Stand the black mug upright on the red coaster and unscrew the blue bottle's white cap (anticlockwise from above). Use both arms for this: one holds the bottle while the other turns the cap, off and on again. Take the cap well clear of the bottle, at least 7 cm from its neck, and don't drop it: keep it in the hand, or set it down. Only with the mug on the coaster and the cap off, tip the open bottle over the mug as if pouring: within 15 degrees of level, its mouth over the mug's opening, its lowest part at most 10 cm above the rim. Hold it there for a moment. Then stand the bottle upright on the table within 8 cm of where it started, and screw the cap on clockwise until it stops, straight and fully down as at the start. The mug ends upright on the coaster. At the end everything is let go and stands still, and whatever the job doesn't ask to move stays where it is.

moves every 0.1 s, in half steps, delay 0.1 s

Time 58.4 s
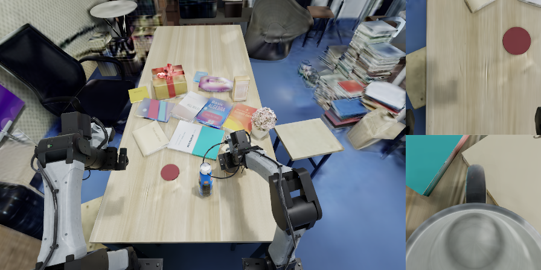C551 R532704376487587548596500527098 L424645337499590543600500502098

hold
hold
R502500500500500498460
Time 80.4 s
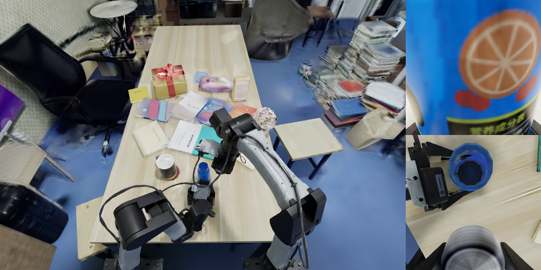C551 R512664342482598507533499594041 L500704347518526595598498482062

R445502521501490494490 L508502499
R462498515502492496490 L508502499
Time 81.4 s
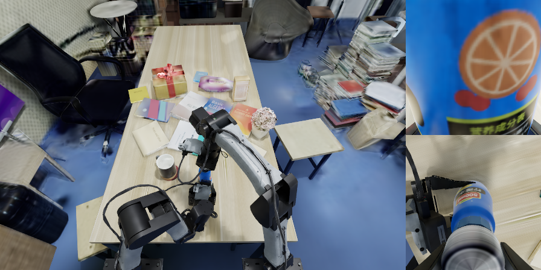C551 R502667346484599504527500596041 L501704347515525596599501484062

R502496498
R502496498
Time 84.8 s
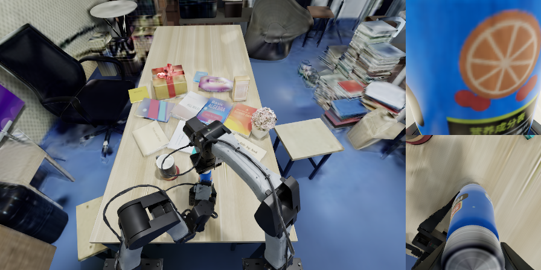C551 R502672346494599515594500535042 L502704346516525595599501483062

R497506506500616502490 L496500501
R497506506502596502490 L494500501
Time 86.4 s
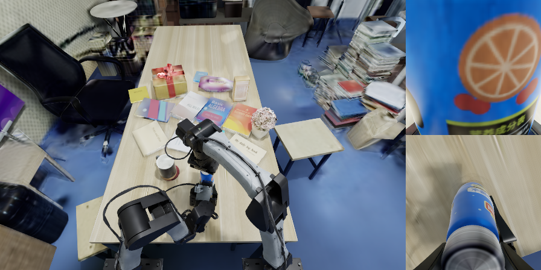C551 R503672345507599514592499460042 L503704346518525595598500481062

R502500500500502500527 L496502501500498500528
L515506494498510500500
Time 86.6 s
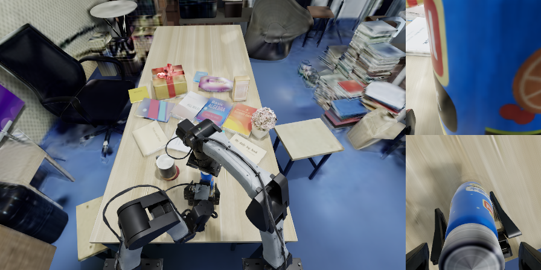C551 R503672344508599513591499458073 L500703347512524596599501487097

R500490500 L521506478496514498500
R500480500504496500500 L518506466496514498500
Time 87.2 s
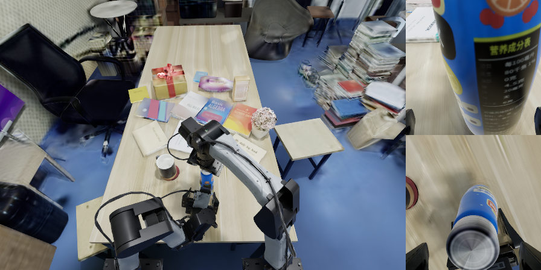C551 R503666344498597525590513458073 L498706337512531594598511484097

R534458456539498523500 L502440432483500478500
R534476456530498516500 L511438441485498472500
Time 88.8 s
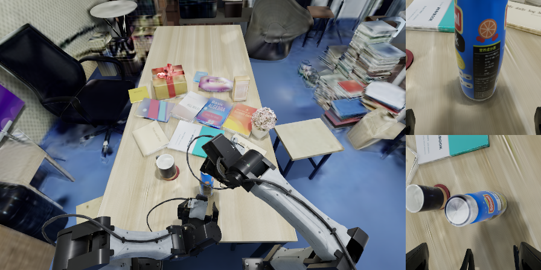C551 R510655335480584550585540466073 L497694323514541590599501484097

R500504500
R498504500
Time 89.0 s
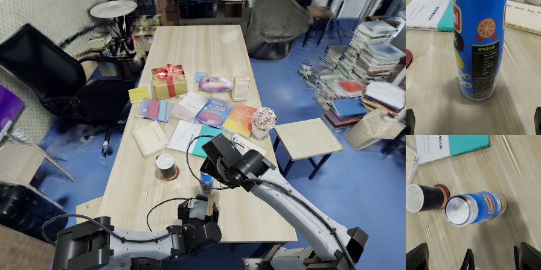C551 R510655335480584550585540466073 L497694323515541590599501484097

hold
hold
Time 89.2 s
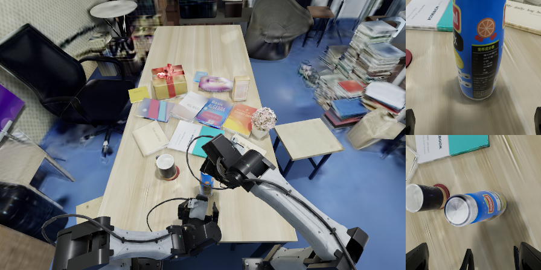C551 R510655335480584550585540466073 L497694323515541590599501484097

hold
hold
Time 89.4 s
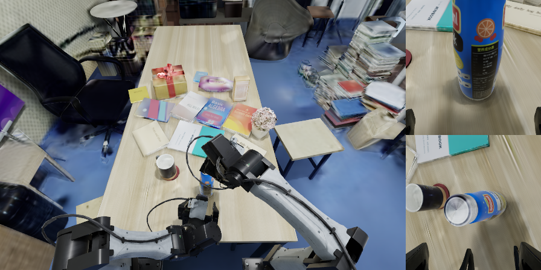C551 R510656335480585550585540466073 L497694323515541590599500484097

hold
hold
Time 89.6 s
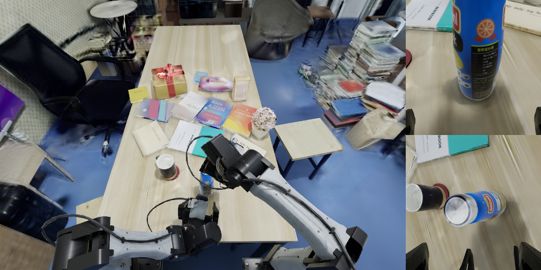C551 R510656335481585549586539466073 L497694323515541590599500484097

hold
hold
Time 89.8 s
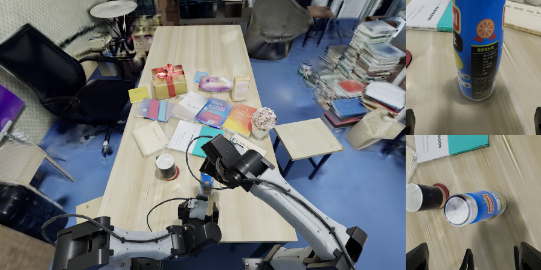C551 R510656335481585549586539466073 L497694323515541590599500484097

hold
hold
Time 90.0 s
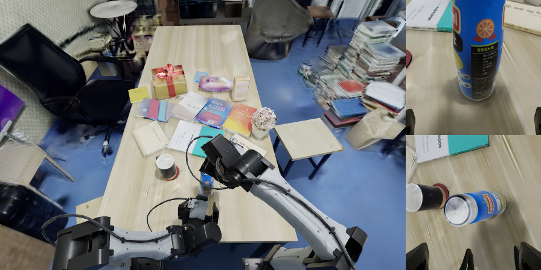C551 R510656335481585549586539466073 L497694323515541590599501483097

hold
hold
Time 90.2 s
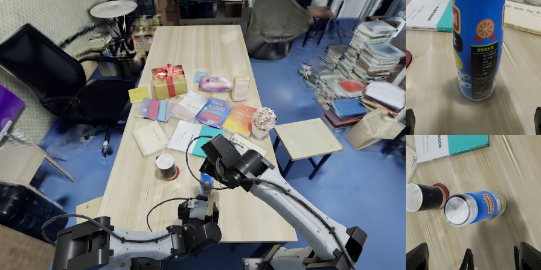C551 R510656335481585549586539466073 L497694323515541590599501483097

done
